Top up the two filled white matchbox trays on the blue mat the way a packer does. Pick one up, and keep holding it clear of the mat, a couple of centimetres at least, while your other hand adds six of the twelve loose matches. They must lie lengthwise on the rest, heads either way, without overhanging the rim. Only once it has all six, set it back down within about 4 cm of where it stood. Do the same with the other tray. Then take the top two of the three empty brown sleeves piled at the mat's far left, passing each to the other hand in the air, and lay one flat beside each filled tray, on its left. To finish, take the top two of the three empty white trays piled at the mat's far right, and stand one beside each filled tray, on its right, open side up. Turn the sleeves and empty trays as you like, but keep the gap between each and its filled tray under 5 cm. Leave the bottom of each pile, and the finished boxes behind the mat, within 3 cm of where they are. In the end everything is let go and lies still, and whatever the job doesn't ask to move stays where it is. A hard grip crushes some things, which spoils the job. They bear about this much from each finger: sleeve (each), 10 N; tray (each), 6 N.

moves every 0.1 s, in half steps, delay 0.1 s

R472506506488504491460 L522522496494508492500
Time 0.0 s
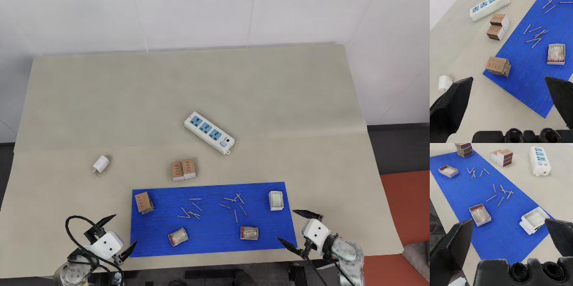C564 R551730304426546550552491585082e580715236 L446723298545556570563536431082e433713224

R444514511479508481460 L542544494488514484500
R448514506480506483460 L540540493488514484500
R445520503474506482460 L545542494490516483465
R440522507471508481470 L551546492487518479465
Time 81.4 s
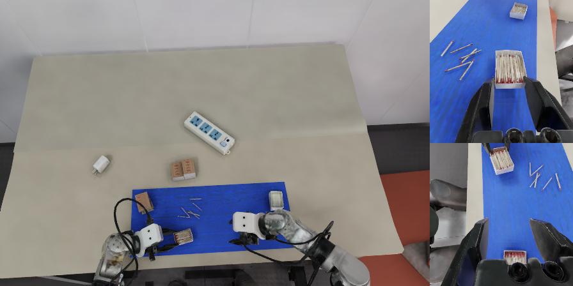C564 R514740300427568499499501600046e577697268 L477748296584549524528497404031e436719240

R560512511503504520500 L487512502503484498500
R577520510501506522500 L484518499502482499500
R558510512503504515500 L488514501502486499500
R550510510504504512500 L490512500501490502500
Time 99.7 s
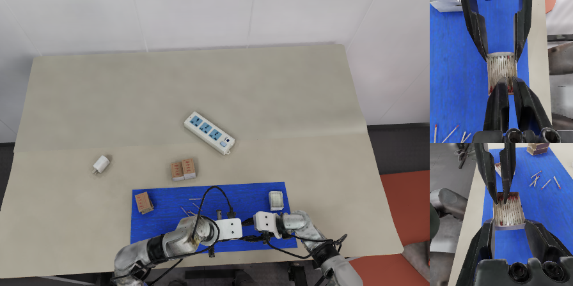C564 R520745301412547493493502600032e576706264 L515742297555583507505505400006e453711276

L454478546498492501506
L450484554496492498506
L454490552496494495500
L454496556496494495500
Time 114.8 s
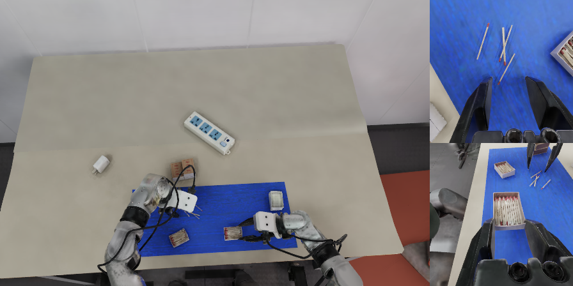C564 R520745301412547493493502600032e576706264 L478755317532594488467499406036e452699281

L496512495500500503495
L496510495500502503495
L496508495500502503495
L496508495500502503495
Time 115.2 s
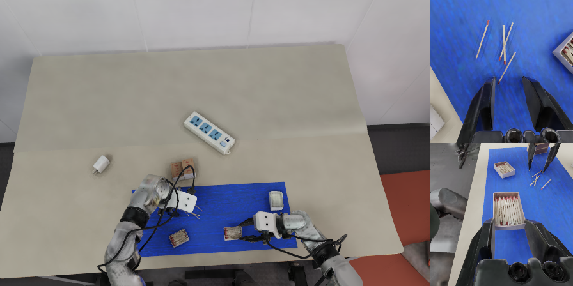C564 R520745301412547493493502600032e576706264 L478755317531594489468499405029e452700280

L496508495500502503495
L496508495498502501495
L498506497498500501495
L499506498498500501495
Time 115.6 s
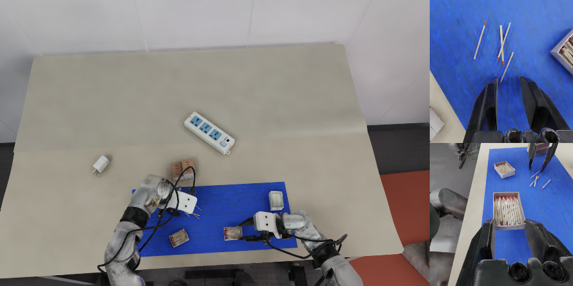C564 R520745301412547493493502600032e576706264 L477755317531594488466499406023e452700280

L499506498498498501495
L500506500500498500495
L500506500500498500495
L500506500500498500495
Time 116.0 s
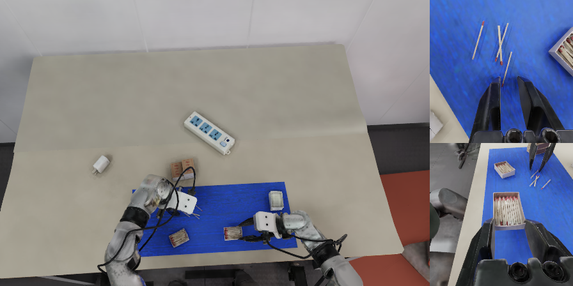C564 R520745301412547493493502600032e576706264 L477755317530594487465498406017e452700280

L500506500500498500495
L500506500500498500495
L501506502500498500495
L501506502500498500495
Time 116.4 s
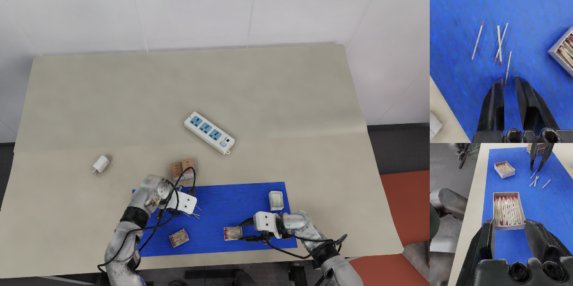C564 R520745301412547493493502600032e576706264 L477755316530594487465498406012e452700280

L500506503501498502495
L501506502503498500495
L501506502500498500495
L500506500
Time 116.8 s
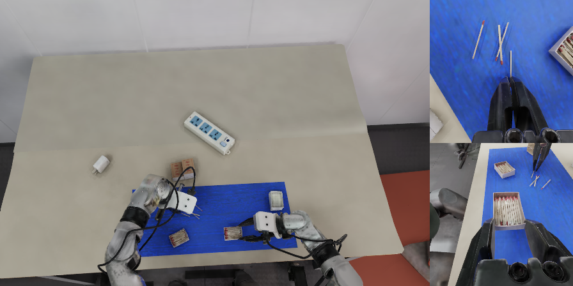C564 R520745301412547493493502600032e576706264 L477755317530594487465499406001e452700280

L499506498
L502506499
L502506499
L509484498500496500508
L514460499502492499500
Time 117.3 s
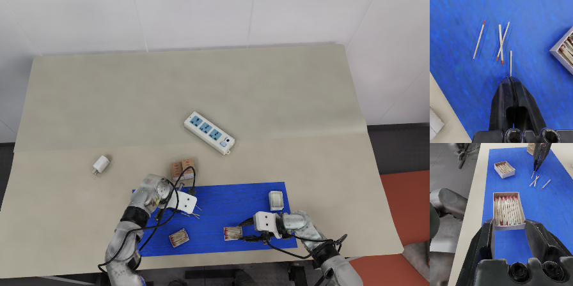C564 R520745301412547493493502600032e576706264 L477755317530595488466499406000e451699280

L544442490501482492500
L574428485502470486500
L590436484504464485500
L593446481504466485500
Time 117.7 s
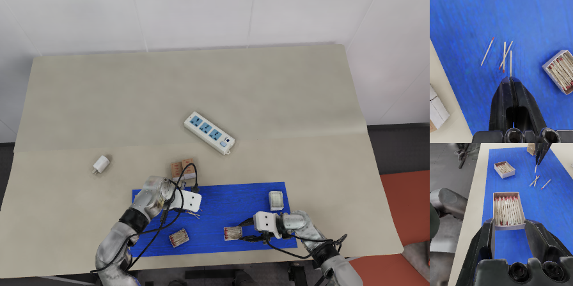C564 R520745301412547493493502600032e576706264 L483748316533594493479500402000e448696279

L574460485503472488500
L573466484503472488500
L574470485503472488500
L573470484503476488500
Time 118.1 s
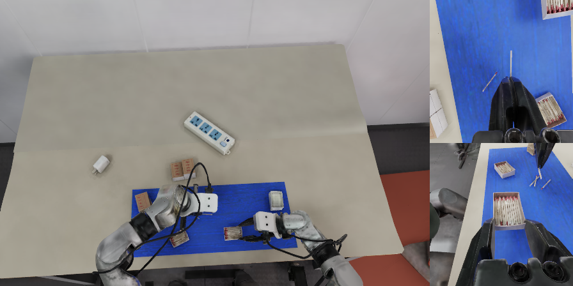C564 R520745301412547493493502600032e576706264 L496743313538592502497503400000e448695280

L546478488503484490500
L536484488501486492500
L534488490501488492500
L539488486501490492500
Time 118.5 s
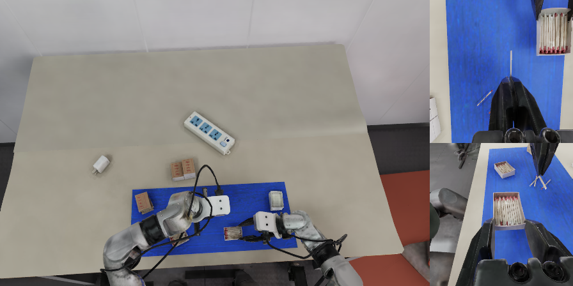C564 R520745301412547493493502600032e576706264 L504742311541591509509505401000e452697281

L530488490500490493500
L526488491500492493500
L524488492500492493500
L522488493501494494500
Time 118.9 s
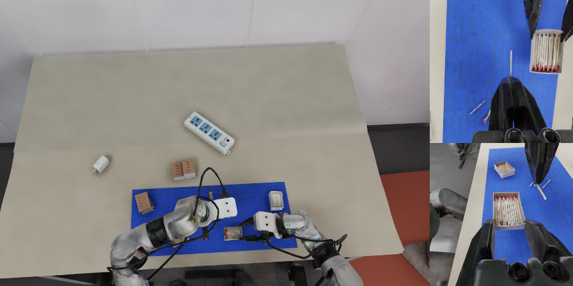C564 R520745301412547493493502600032e576706264 L508741310542590512515506401000e455700282

L524490492501494494500
L522490493501494494500
L517490493501498494500
L512488496
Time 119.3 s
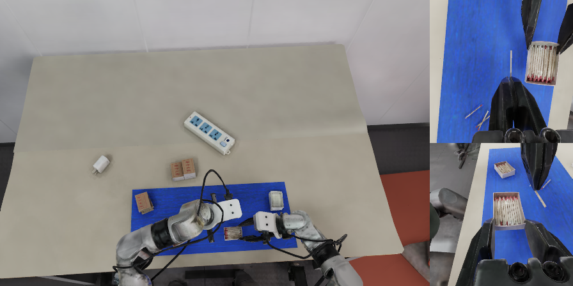C564 R520745301412547493493502600032e576706264 L511741309542590514519506402001e457702282

L508490497
L506492498
L508490497
L508490497
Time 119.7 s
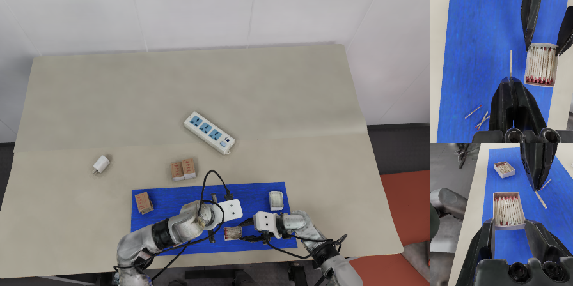C564 R520745301412547493493502600032e576706264 L511741309542589515520507402001e457702282

L508492497
L504496499
hold
hold
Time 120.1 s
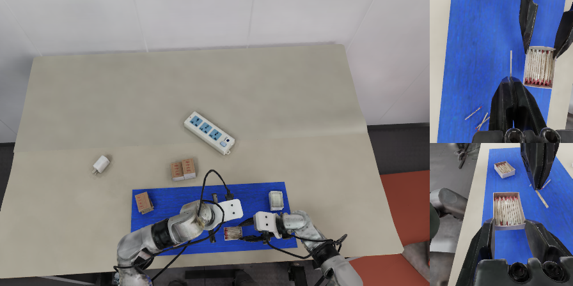C564 R520745301412547493493502600032e576706264 L512740308544589515519506402001e457702282

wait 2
L504500485498504501500
L507500470500506503500
L507502462500508503500
L505502469500506503500
L502506479500506503500
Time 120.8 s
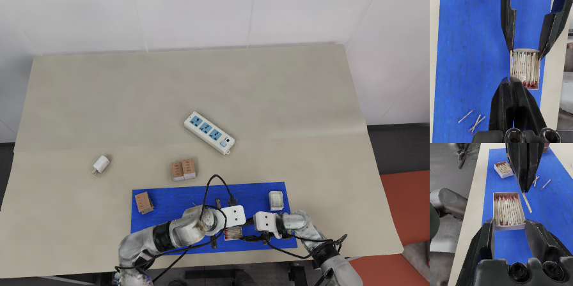C564 R520745301412547493493502600032e576706264 L513740304544589512515506401001e458703282

L503508480
L501510482498504504500
L500510480498504504500e498494501
L499512486e494490502
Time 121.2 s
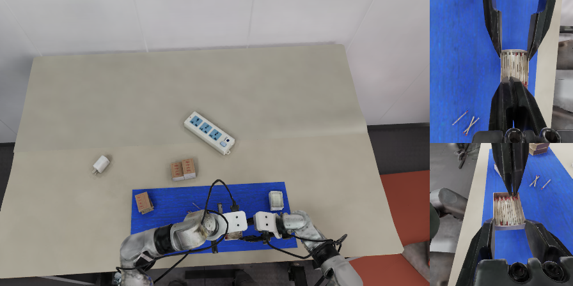C564 R520745301412547493493502600032e576706264 L514740301543589511513506401001e458704282

L501516484498506504500
L500514490500504503514
L498508497500502503508
L497504500
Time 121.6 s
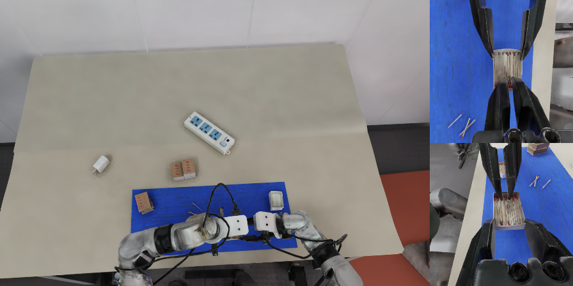C564 R520745301412547493493502600032e576706264 L515742299543590510510506401007e458703282

L496506498
L497504500
L496504501
L497504500
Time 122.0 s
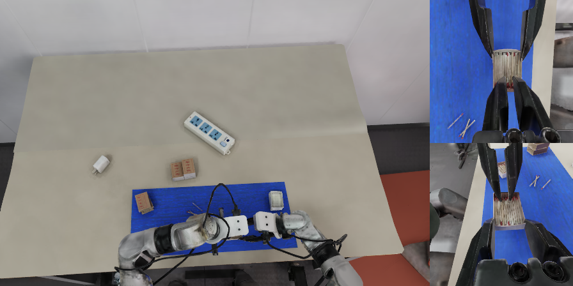C564 R520745301412547493493502600032e576706264 L515742299543590510510506401007e458703282

hold
hold
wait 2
L482486516500508503500
L465474533502516506500
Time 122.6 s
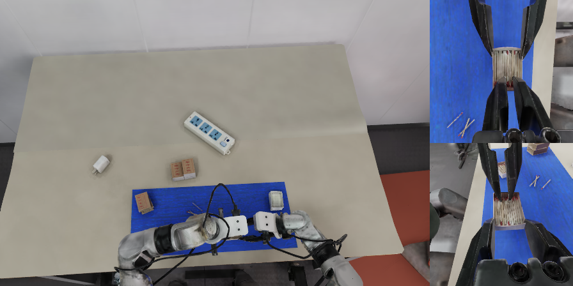C564 R520745301412547493493502600032e576706264 L514742299542590509509505401007e457702282

L450482547502524509506
L448502551503530510506
L441512555502530513500
L440522557504530512500
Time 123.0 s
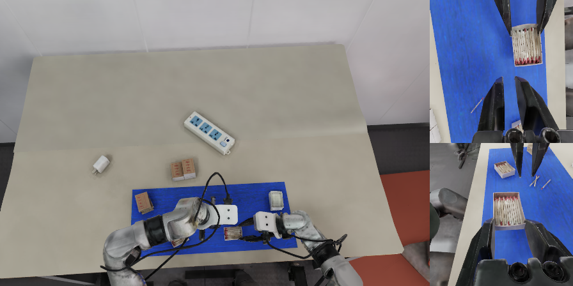C564 R520745301412547493493502600032e576706264 L506739306539592504496506400012e452692282

L438526558504530512500
L440526554504528512500
L455518540505520511500
L468520531504516509500
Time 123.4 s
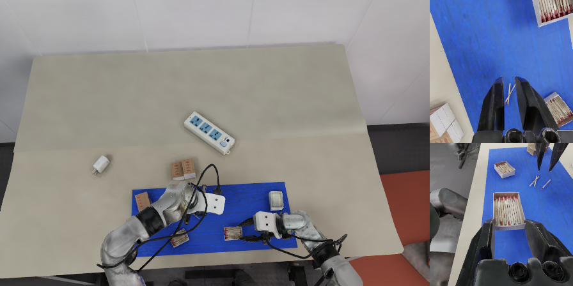C564 R520745301412547493493502600032e576706264 L496743315534594498479506402012e452691282

L473522525503514508500
L477524522503514508500
L474524519502510506500
L479520515502508506500
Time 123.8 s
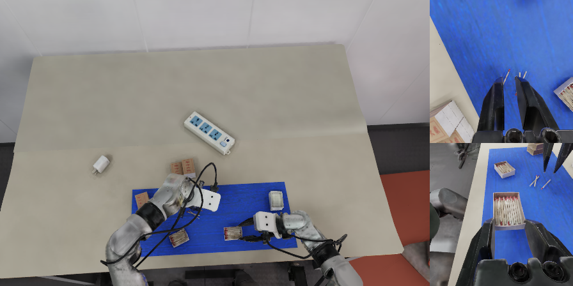C564 R520745301412547493493502600032e576706264 L493747319530595497470506405012e454693283

L481516514501506504500
L481514511501506504500
L483516510501506504500
L483516510501506504500
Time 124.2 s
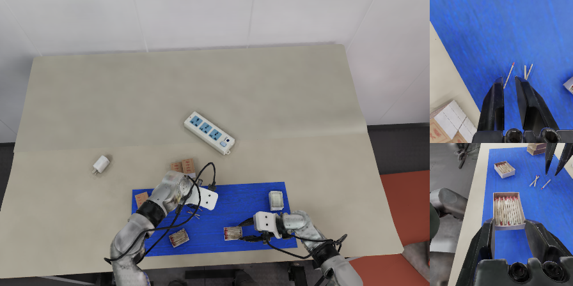C564 R520745301412547493493502600032e576706264 L491749321529596496465506406012e456694284

L486514508501506504500
L489508505
L490506503
L493504500
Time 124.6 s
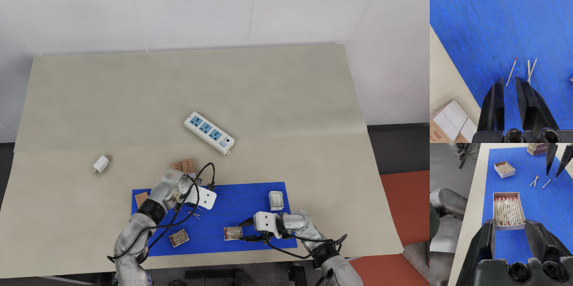C564 R520745301412547493493502600032e576706264 L490751322528596495462506408012e458695284

L493504500
L493504500
L493504500
L494504499
hold
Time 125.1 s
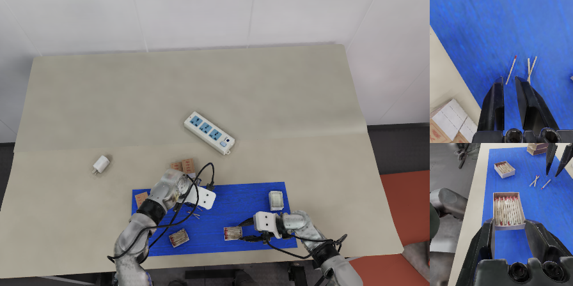C564 R520745301412547493493502600032e576706264 L489751322527596495462506408012e458695284

hold
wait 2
L502508499
L505516496
L506514498
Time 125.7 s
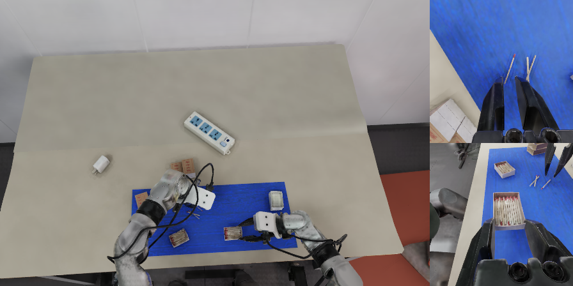C564 R520745301412547493493502600032e576706264 L489752322526596495463505407012e458696284

L507512500
L506512501
L502516499
L500516497
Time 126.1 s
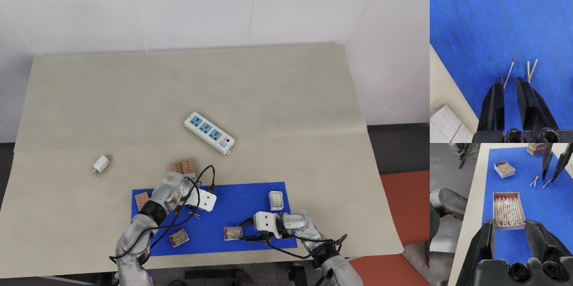C564 R520745301412547493493502600032e576706264 L489755321526596495463505407012e459697284

L499512498
L502510499502502499495
L500512497500500500495
L500512497500500500495
